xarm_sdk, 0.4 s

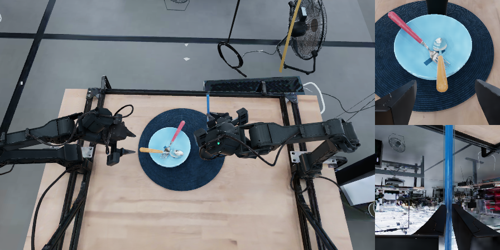R 97 -50 306, 77 44 -46, -49 87 0, 5. L 47 223 165, 5 -72 -69, -100 -7 0, 59. Camera -286 26 1034, 43 0 -90, 2 -100 1
right.set_servo_cartesian([97.3, -49.8, 305.7, 179.9, 62.7, -150.7])
right.set_gripper_position(57)
left.set_servo_cartesian([46.6, 222.8, 165.2, -179.8, -46.2, -86.1])
left.set_gripper_position(627)

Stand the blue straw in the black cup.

right.set_servo_cartesian([91.3, -52.5, 214.2, 179.9, 63.0, -150.7])
right.set_gripper_position(0)
left.set_servo_cartesian([46.7, 222.7, 165.2, -179.8, -46.2, -86.1])
left.set_gripper_position(633)
